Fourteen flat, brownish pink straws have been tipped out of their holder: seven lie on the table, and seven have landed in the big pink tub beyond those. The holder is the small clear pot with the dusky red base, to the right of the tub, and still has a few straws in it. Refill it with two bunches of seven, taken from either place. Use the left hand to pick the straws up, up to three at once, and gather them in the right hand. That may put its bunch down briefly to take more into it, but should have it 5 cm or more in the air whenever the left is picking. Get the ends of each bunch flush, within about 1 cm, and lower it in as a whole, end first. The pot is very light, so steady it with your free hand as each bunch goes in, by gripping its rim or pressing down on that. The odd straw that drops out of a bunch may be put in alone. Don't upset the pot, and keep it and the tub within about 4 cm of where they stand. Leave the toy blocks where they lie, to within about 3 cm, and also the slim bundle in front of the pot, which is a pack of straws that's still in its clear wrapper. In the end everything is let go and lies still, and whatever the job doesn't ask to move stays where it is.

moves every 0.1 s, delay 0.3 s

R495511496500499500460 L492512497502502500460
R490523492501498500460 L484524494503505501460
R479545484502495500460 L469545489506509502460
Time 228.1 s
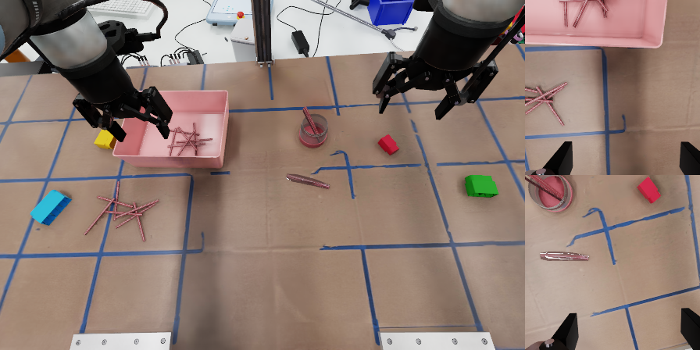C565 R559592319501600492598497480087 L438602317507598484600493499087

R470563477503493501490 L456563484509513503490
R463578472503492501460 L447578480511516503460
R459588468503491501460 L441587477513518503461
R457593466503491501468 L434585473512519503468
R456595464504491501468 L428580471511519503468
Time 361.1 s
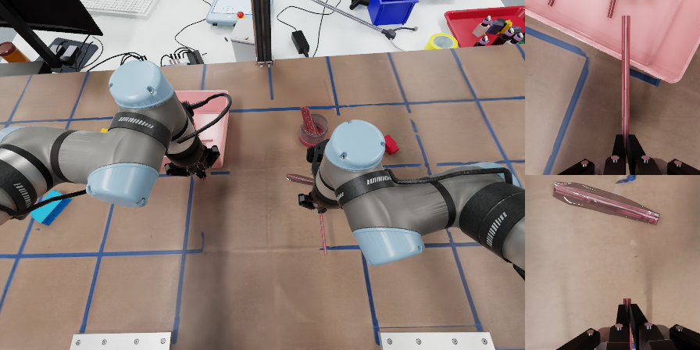C565 R530656296500600500600500502005 L455643313499600503593500536005

L535571422502522501495
L529567434502518501495
L523562445501515501495
L515551462501510501495
L509541476500507500495
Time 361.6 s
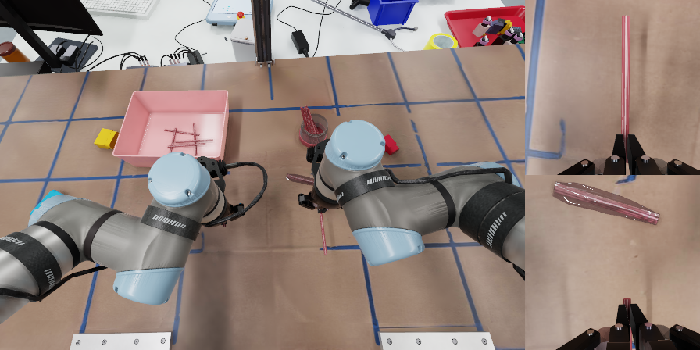C565 R530656296500600500600500502005 L468657287499600507599500513005

L504530486500504500495
L501522493
L500514496
L500509497
L500505498
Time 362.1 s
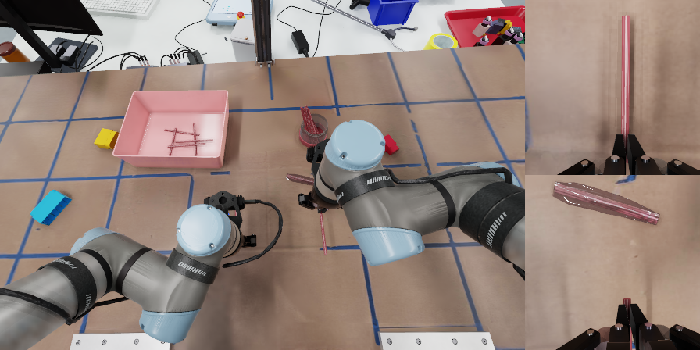C565 R530656296500600500600500502005 L472672276500600508600500503005

L500503498
L500502498
L500502498
L499502499
L499501499
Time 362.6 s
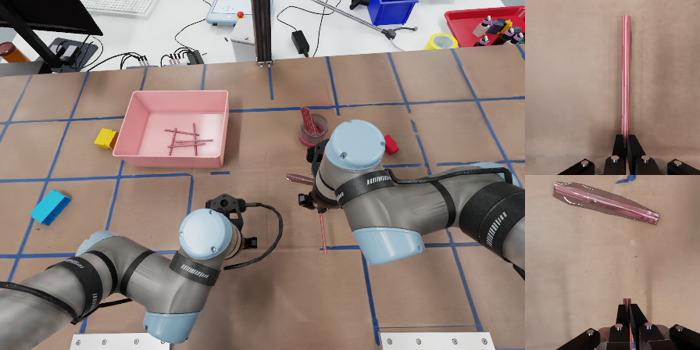C565 R530656296500600500600500502005 L473674275500600508600500502005

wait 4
L500499500500500500514
L500498500500500500510
L499487502500498500510
L499476504500497500510
L492461524499486500500
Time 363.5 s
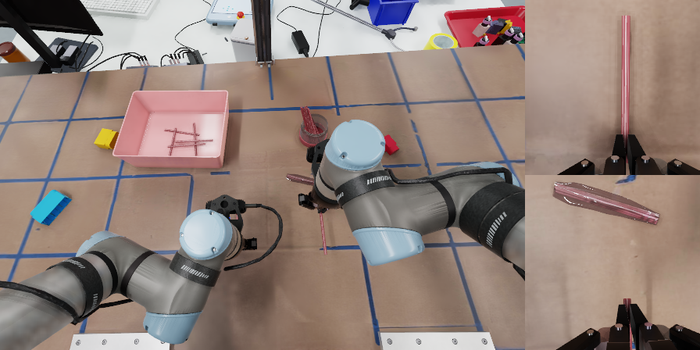C565 R530656296500600500600500502005 L472675275500600507600500502005

L486450542498475499500
L479441562497465499500
L474435575496457498500
R493501500 L471432583495453498500
R486503500 L470431587495450498500
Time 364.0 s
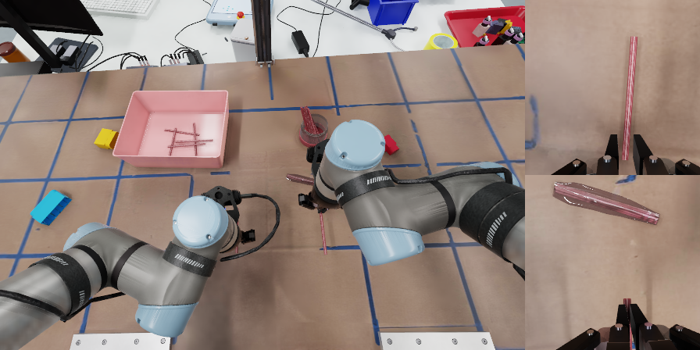C565 R530656296500600500600500502005 L471667280499600506599500512015

R459509500 L467443593496449498500
R434514499 L465457598497448498500
R411519499 L463473604498447499500
R396523498 L462486609499447499500
R392524497 L461495612500447500500
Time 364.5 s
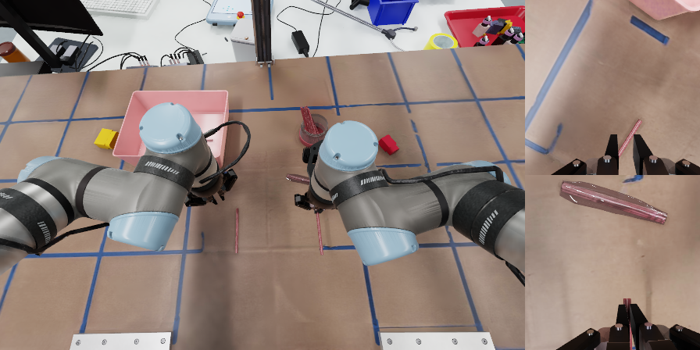C565 R524658296500600500600500502005 L461646307500600501579500561015

R391524497 L460500613500447500500
R404526496 L462502608500450500500
R417527497 L464503602500453500500
R437525497 L471503583500462500500
R452523498 L477503565500470500500
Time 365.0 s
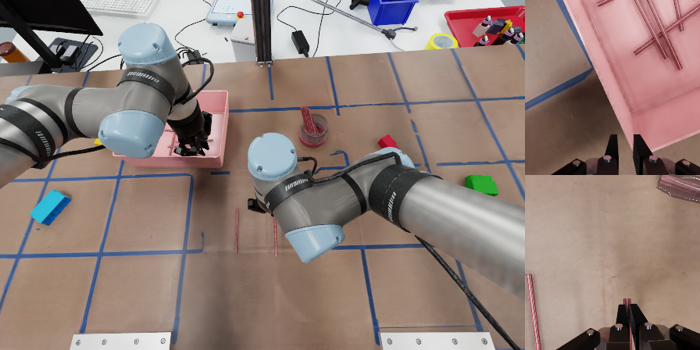C565 R493664296500600500600500502005 L450643340500600500535500594015

R469516498 L485503542500480500500
R481511499 L491502525500488500500
R490506499 L495502514500494500500
R495503500 L498502507
R498502500 L499502504
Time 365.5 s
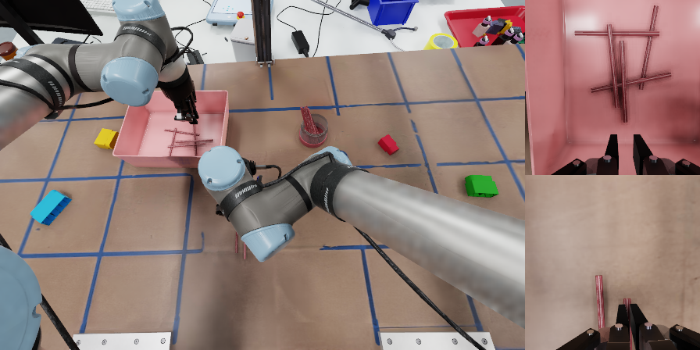C565 R477671295500600500600500502005 L443643361500600500502500600015

L500501502
hold
hold
hold
hold
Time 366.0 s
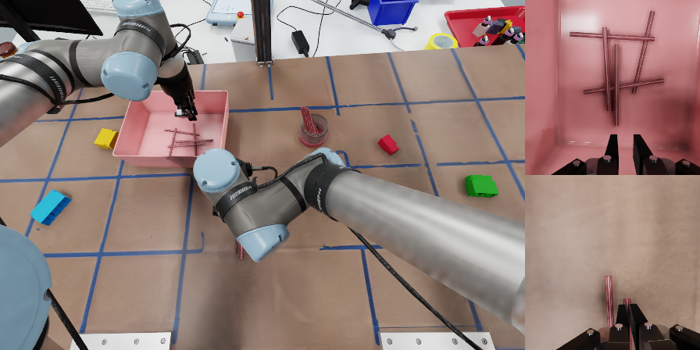C565 R476672295500600500600500502005 L442643363500600500500500600015

hold
R496500505 L503515499
R491500510 L506529498
R487502514 L510551497
R485503516 L513568496
R488505512 L513567496
R492506508 L512560496
R496505504 L508542496
R498503502 L506527497
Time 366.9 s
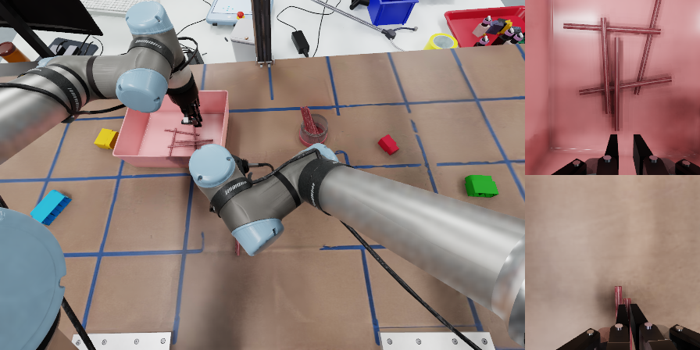C565 R473672299500600500600500502005 L444656363500600500500500600015

R499502501 L503515498
L502508498
L501504499
L501502499
hold
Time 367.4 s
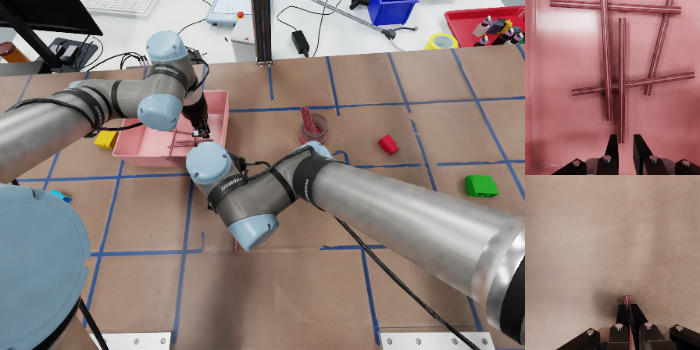C565 R472673300500600500600500502005 L446666362500600500500500600015

hold
hold
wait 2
R500500500500500500514
R500500500500500500506
R500501500500500500506
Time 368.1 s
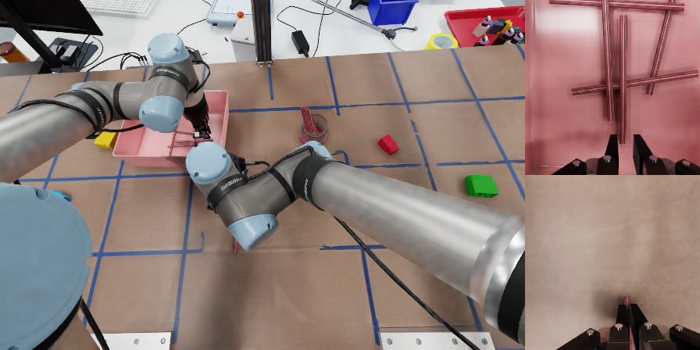C565 R472673300500600500600500502005 L446667362500600500500500600015

R500502500500500500506
R500503500
R501505500
R501504499
R501504499
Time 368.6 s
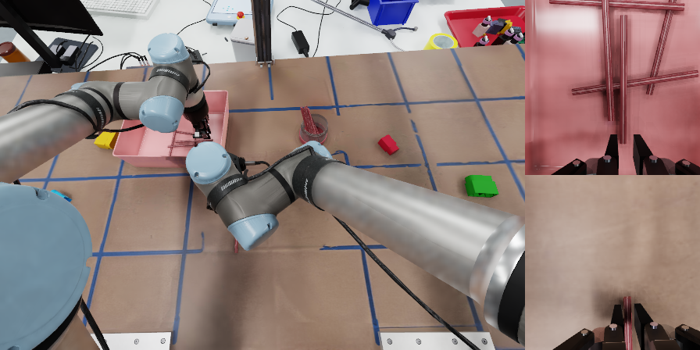C565 R472673300500600500600500502012 L446667362500600500500500600015

R501503499
R501502499
R501502499
hold
hold
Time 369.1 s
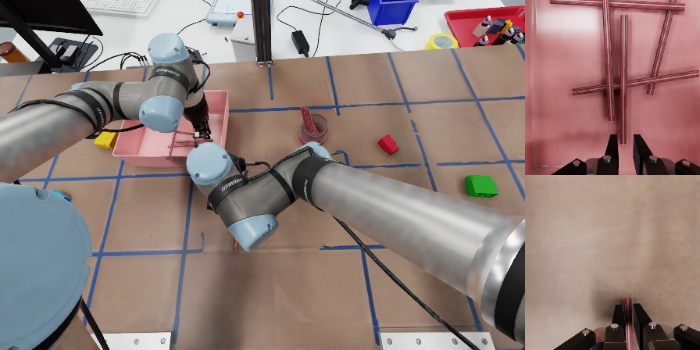C565 R472674300500600500600500502011 L446667362500600500500500600015

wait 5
R500499501500500500492 L500504500
R500499501500500500492 L500509500
R500499501500499500492 L500515500
R500498501 L500521499
R502487500 L500523498
R505476500 L500522498
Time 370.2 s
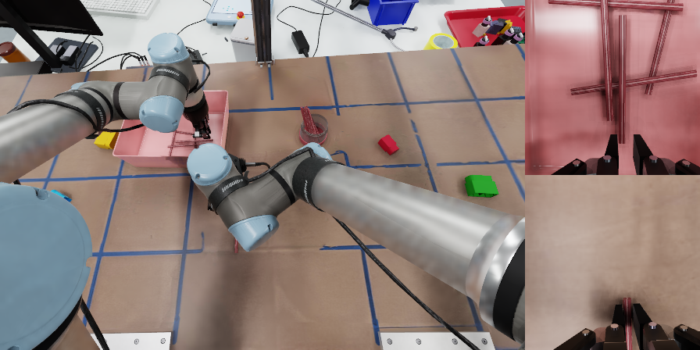C565 R472675300500600500600500502008 L446667362500600500500500600015

R520462499 L500517498
R535451498 L500514498
R540454497 L500510498
R539460496 L500507498
R529472496 L500505498
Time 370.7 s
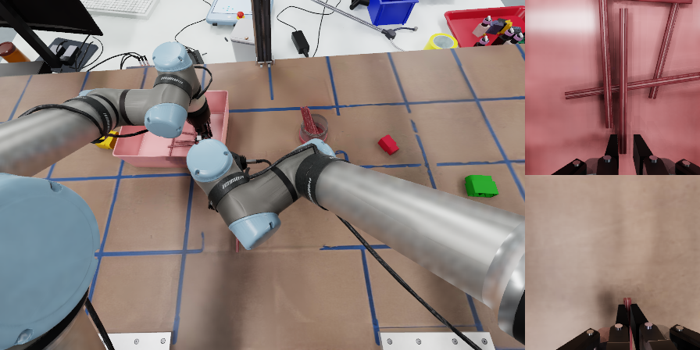C565 R475668300501600500600499503006 L446672362500600500500500600015

R518483497 L500504499
R510491498 L500503499
R505496499 L500502499
R502498499
R501499499
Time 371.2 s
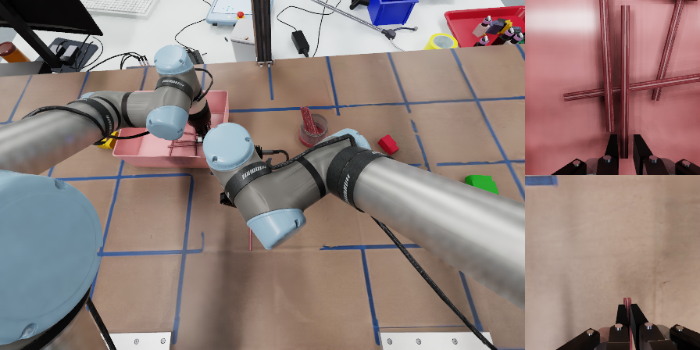C565 R484659299501600500600499503006 L446674362500600500500500600015

hold
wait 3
R512499499 L500499500500499500488
R525499499 L500499500500499500488
R550498498 L500499500500499500488
R571497497
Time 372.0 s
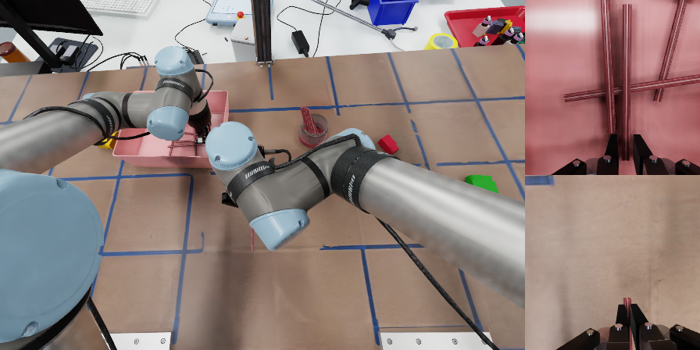C565 R485658299501600500600499503006 L446674361500600500500500600015

R588496496 L500492501
R598496495 L500484501
R596496494 L500462501
R592496494 L500442501
R573497495 L500425501
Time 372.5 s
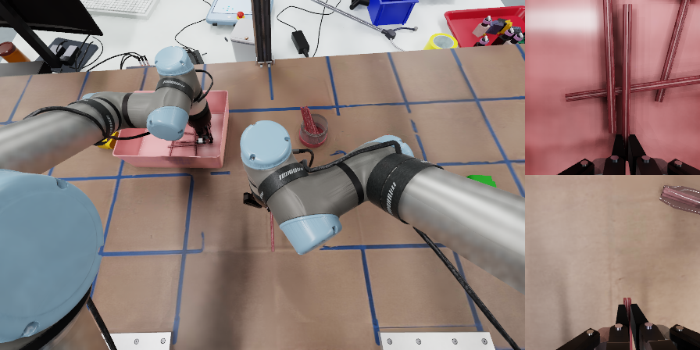C565 R500658298501600500600499502006 L446674361500600500499500600006

R557498496 L500415501
R537499497 L500424501
R522499499 L500436500
R511499500 L500456500
R505500500 L500472500
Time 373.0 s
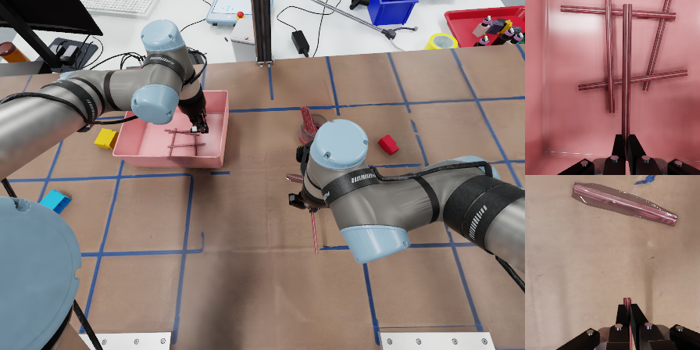C565 R527656296500600500600500502006 L446655362500600500499500600006

R502500500 L500485500
L500492501
L500496501
L500497501
hold
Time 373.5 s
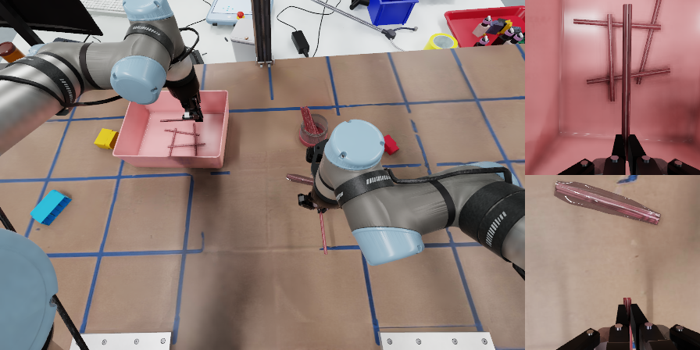C565 R530656296500600500600500502006 L446644361500600500499500600006

hold
hold
hold
hold
L505501486500507500494
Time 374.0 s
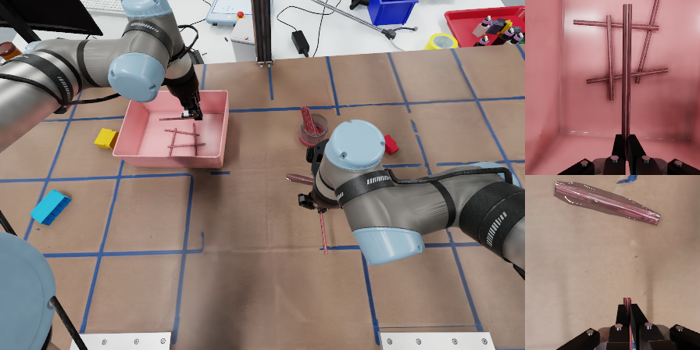C565 R530656296500600500600500503006 L446643362500600500499500600006

L509501471500513500494
L517502444500526500494
L524501421500537500494
L529501404500545500494
L532501393499550500494
L533503388499552500494
L534506386499553500494
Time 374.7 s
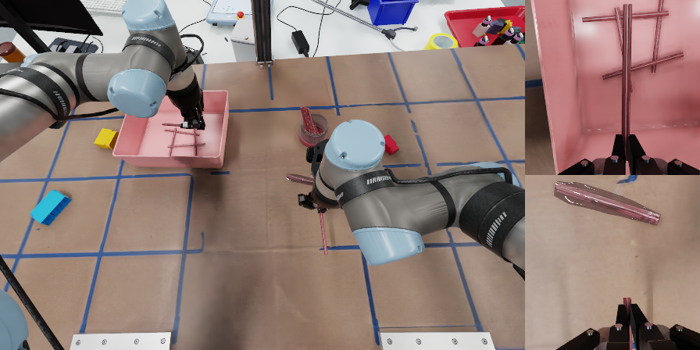C565 R530656296500600500600500503006 L450643351500600500517500598006

L533520389500554500494
L531534393500554500494
L530547396500555500494
L529556398500555500494
L528559402499553500494
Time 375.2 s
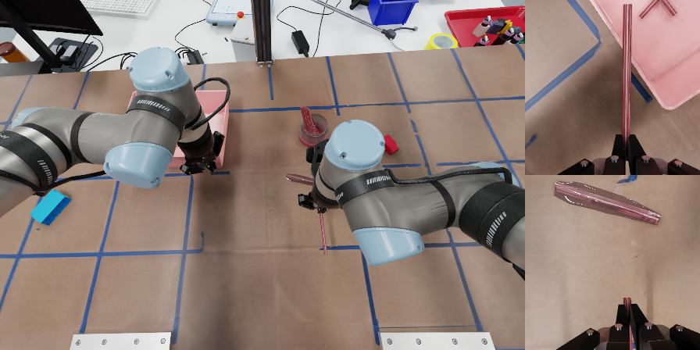C565 R530656296500600500600500502006 L460645318500600500566500575006

L527560405499552500494
L522555419499544500494
L518549433500536500494
L512541454500525500494
L507536471500515500494
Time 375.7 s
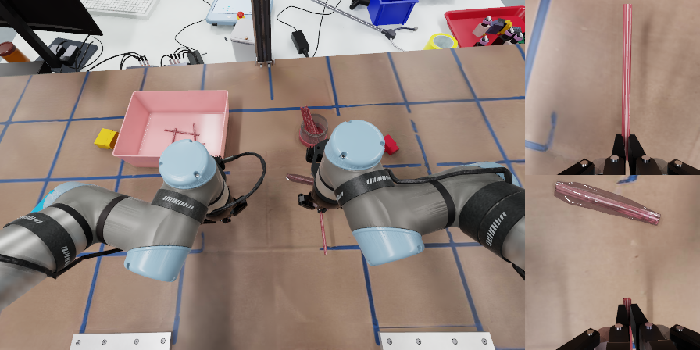C565 R530656296500600500600500502006 L470662286500600499597500524006

L504527484499508500494
L501521491499504500494
L501513495
L500509497
L500505497
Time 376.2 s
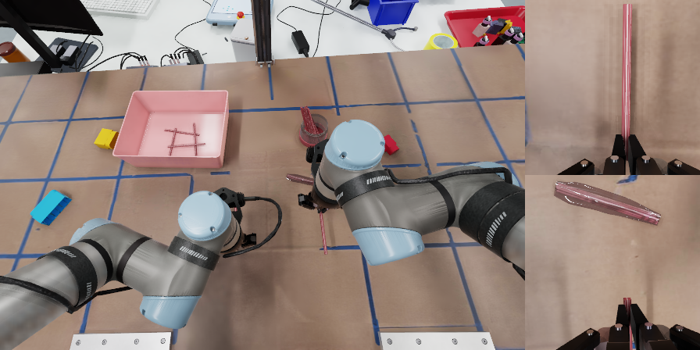C565 R530656296500600500600500502006 L472673275500600500600500503006

L500503498
L500502498
L500502498
L500502498
L500501499
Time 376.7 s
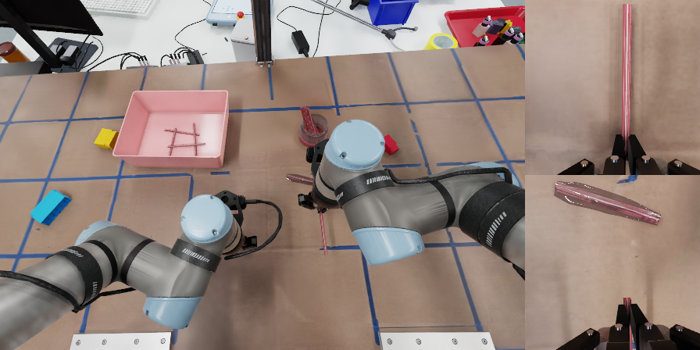C565 R530656296500600500600500502006 L472675275500600499600500502006

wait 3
L500499500500500500514
L500498500500500500510
L499488502500501500510
L498478504501502500510
L487464521501511500500
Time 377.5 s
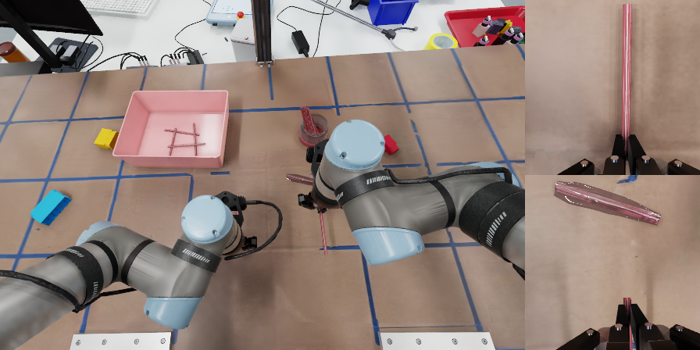C565 R530656296500600500600500502006 L472675274500600499600500502006

L475454537501520500500
L462446555501530500500
L453440567501537500500
L447437574501541500500
L443435578501544500500
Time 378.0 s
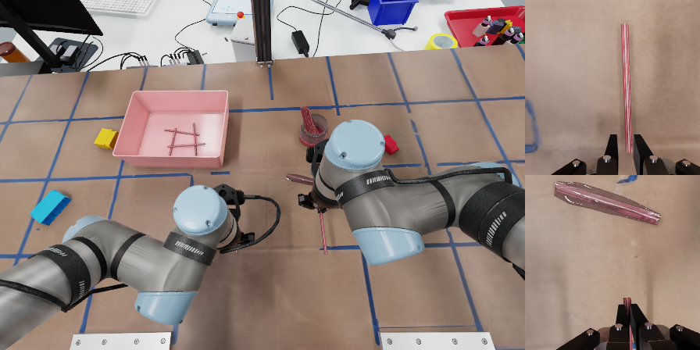C565 R530656296500600500600500503006 L469666279500600499600500491015

R489502500 L441441581501545500500
R479505500 L439448584501545500500
R452510499 L436463587500545500500
R428515499 L434478590500545500500
R408520498 L432489593500545500500
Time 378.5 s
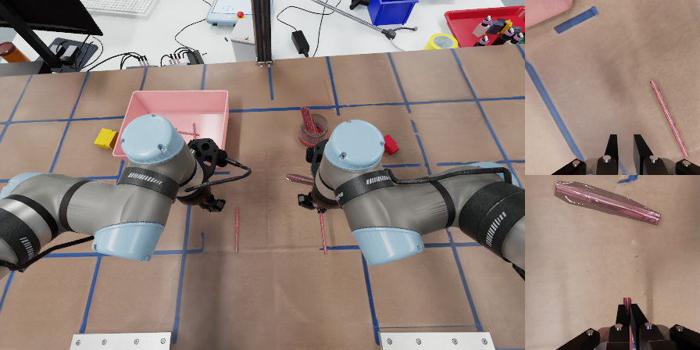C565 R528657296500600500600500503006 L453648302500600500586500449015

R396523497 L431496594500546500500
R394524497 L431500595500546500500
R396524496 L431502595500545500500
R409525496 L434502590500543500500
R422526497 L438503585500540500500
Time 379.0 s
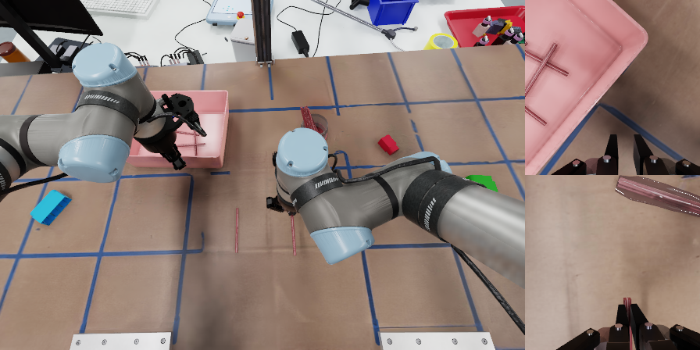C565 R505662296500600500600500503006 L434643330500600500553500415015

R440524497 L449502568500532500500
R455521498 L460502553500525500500
R471515499 L473502535500516500500
R482510499 L484501521500510500500
R490506500 L491501512500505500500
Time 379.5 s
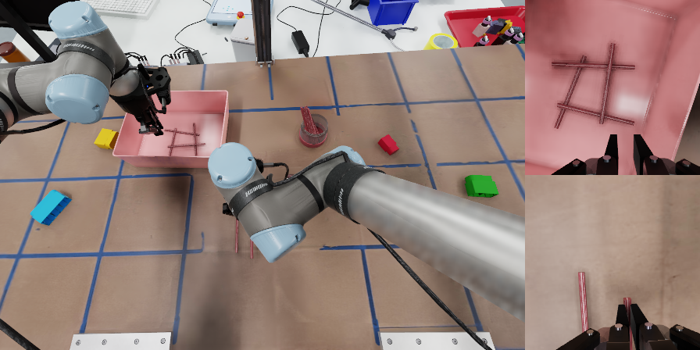C565 R482668295500600500600500503006 L418643353500600500517500401015

R495503500 L495501506
R498502500 L497500503
R499501500 L498500502
L498500501
hold
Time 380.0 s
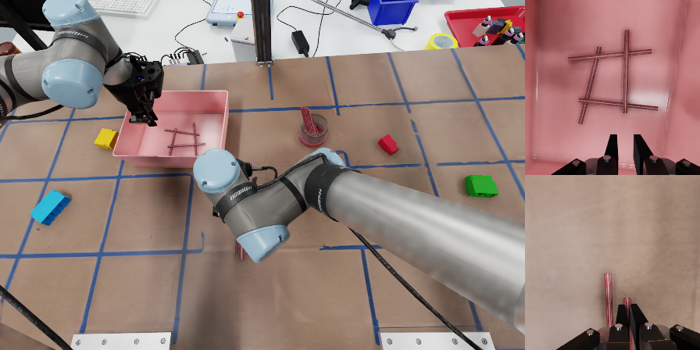C565 R476671295500600500600500503006 L413644359500600500506500400015

hold
hold
hold
hold
R496500505 L504509499
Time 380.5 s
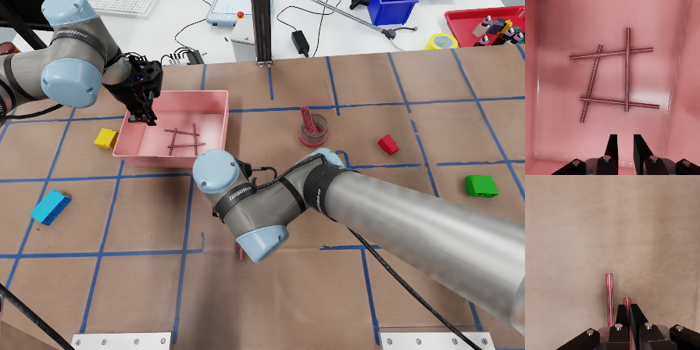C565 R476671295500600500600500502006 L412644360500600500506500400015

R491501511 L507518498
R488502515 L514535496
R486504517 L520549495
R489505513 L524557494
R492506509 L525561493
R495505505 L522553494
R498503502 L518543495
R499502501 L512529496
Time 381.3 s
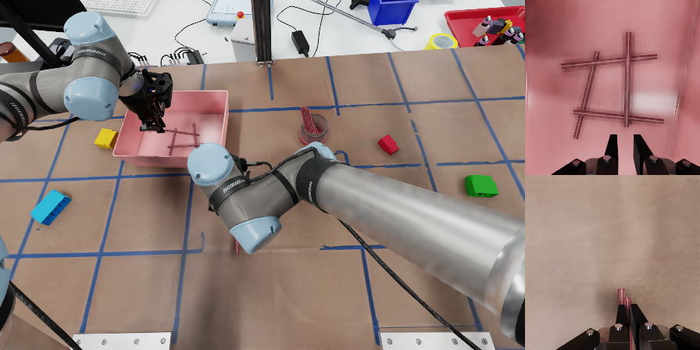C565 R473672299500600500600500502006 L416654359500600500506500400015

L508518497
L505510498
L503505499
L502503499
L501501499
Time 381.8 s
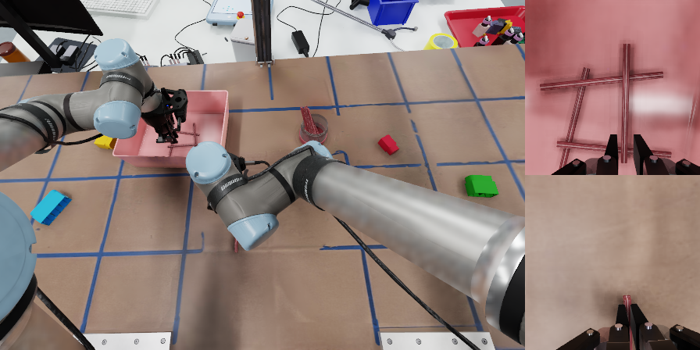C565 R472673300500600500600500502006 L420666358500600500506500400015

hold
hold
hold
hold
R500500500500500500506
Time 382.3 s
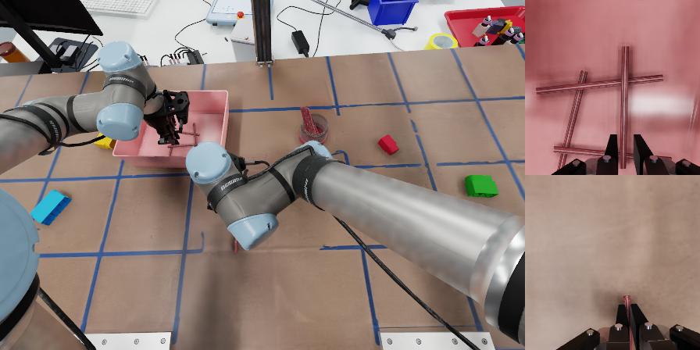C565 R472673300501600500600499502006 L421667357500600500506500400015

R500500500500501500506
R500502500500501500506
R500503500500500500506
R500504500
R500505500
R500505500
R500504499
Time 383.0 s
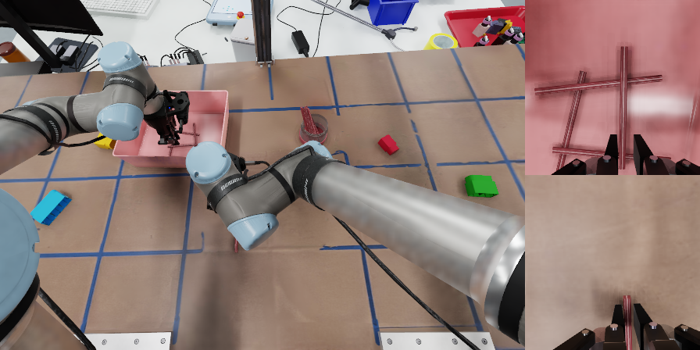C565 R472673300501600500600499502012 L421667357500600499506499400015

R500503499
R500502499
hold
hold
hold
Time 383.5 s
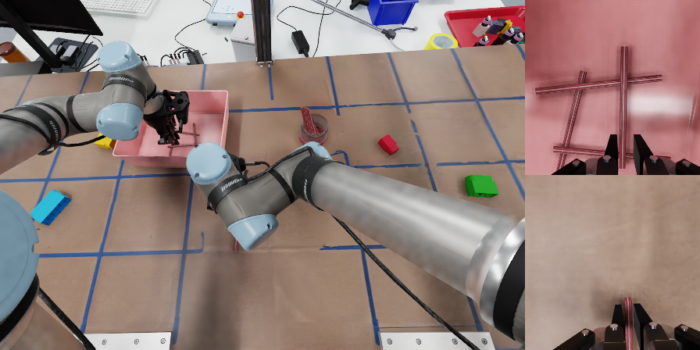C565 R472675300500600500600499502012 L421667357500600500506500400015

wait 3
R500500501500500500491 L500505500
R500499501500500500491 L500509500
R500499501500500500491 L500515500
R500498501 L501521499
R503487500 L501522499
R506476500 L501521498
R521461499 L501517498
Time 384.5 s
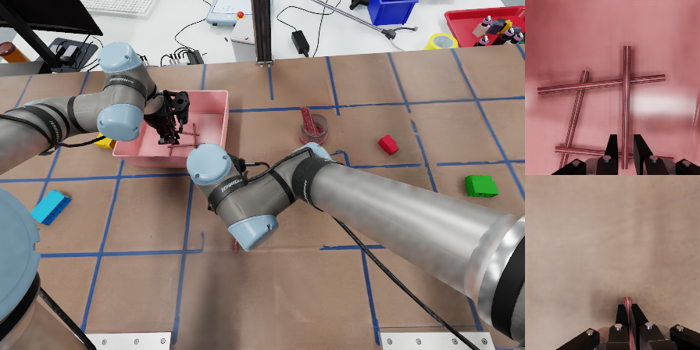C565 R472675300501600500600499503006 L421668358500600500506500400015

R536451498 L501514498
R540454497 L501510498
R540460497 L501507498
R529472498 L501505498
R519482498 L501504498
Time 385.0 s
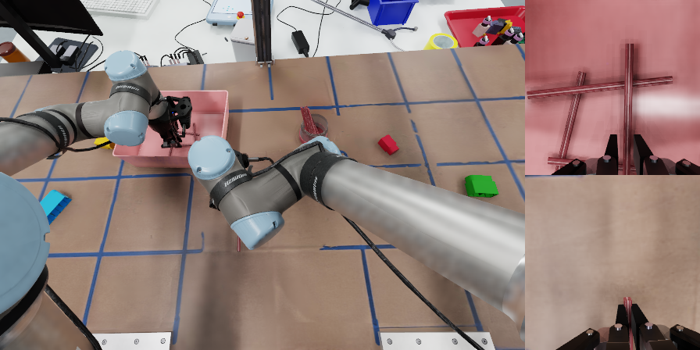C565 R477666299501600500600499503006 L421673358500600500506500400015

R510490499 L501503498
R505495499 L500502499
R502497499
R501498500
hold
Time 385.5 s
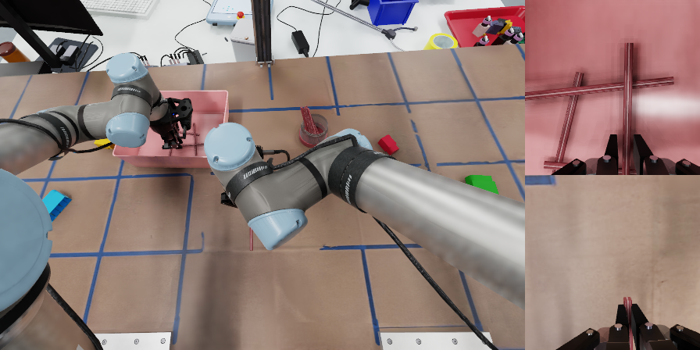C565 R484659299501600500600499503006 L421674357500600500506500400015

hold
hold
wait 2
R512500499 L500499500500500500488
R525499498 L500499501500500500488
R550498497 L500499501500500500488
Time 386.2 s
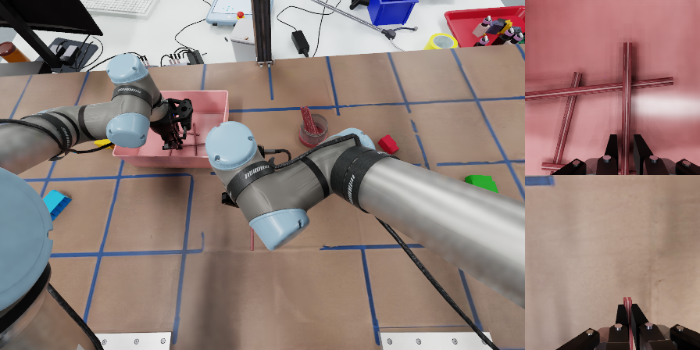C565 R484658299501600500600499503006 L421674357500600500506500400015

R572497496
R588496495 L500493500
R598496494 L500486500
R596496494 L500464500
R591496494 L500443500
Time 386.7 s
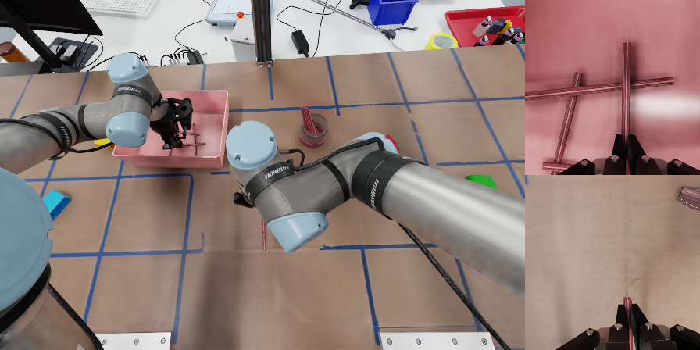C565 R497658298501600500600499503006 L421674357500600499506499400006

R573497495 L500426500
R557498496 L500415500
R537499497 L500423500
R522500498 L501435499
R512500499 L501455499
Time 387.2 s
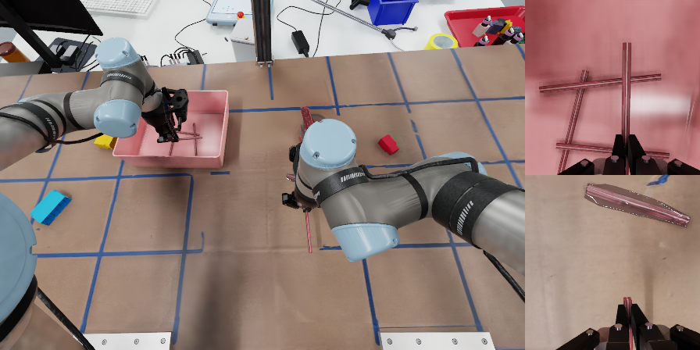C565 R524657297501600500600499503006 L421660358500600499506499400006

R506500500 L501472499
R502500500 L500485500
L500492500
R498500500 L500496500
R498500500 L500498500
